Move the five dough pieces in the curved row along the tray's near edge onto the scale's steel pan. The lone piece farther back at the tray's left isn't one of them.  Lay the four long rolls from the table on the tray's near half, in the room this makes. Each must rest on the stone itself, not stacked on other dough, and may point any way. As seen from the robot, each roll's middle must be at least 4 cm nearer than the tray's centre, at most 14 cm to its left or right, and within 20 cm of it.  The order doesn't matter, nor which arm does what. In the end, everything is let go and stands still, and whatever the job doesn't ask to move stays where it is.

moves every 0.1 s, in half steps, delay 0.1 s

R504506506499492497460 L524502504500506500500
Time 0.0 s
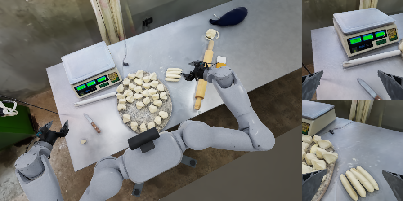C574 R548709362440559554567500575082e613672255 L370708280497559581600500504082e412683163

R510514513497486497460 L550504506498510499500
R513520521494478493467 L583508510496518500500
R514524523493472491486 L606512513496524500500
R515522526495470491495 L626514515496532500500
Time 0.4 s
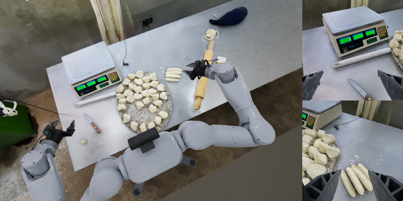C574 R550712364435562544556500583038e613669261 L382708282504560580600501495082e413682163

R514522523495470491500 L635514515494538499500
R511522524494470489500 L640514514493540501500
R511522524496470489500 L641514517495542502500
R511522524496470489500 L642512515495544502500
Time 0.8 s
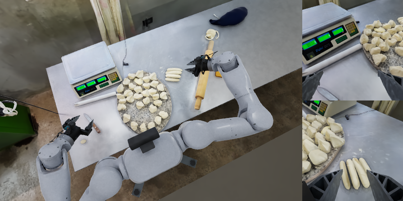C574 R554716368432568527537500593035e612666275 L408711285523563574595501469082e411680164

R512524523497470488500 L642512515492544503500
R511524524498470488500 L642512515492546503500
R511526524498470488500 L642514513494548504500
R509524524498476490500 L640514512496546505500
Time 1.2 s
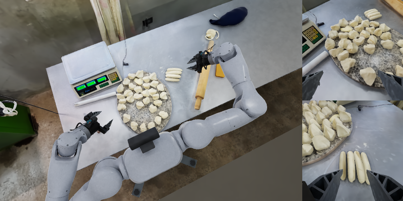C574 R557721372433574511515499599035e607665289 L437713289543567560581500442082e399674174

R507520520499482493500 L641514511493546506500
R504512511500490496500 L639514510494546508500
R501506503 L640516508496546509500
L641518506497544507500
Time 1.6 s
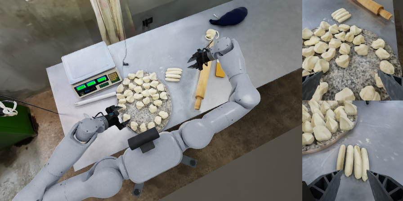C574 R558723375436577503504499600035e603664297 L465715292558570542559500420082e385660202

L638518507497542507500
L629516508497536507500
L622514509498532506500
L600510506498526504500
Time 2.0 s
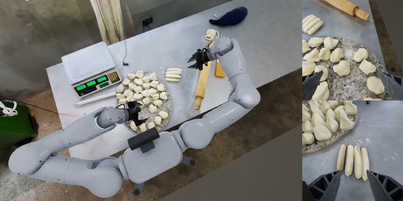C574 R558724375436577503504499600035e603664297 L491718295563573525537500407082e387647238

L578508505498520504500e557472594
L542504503499510502500e536476548
L510504502
hold
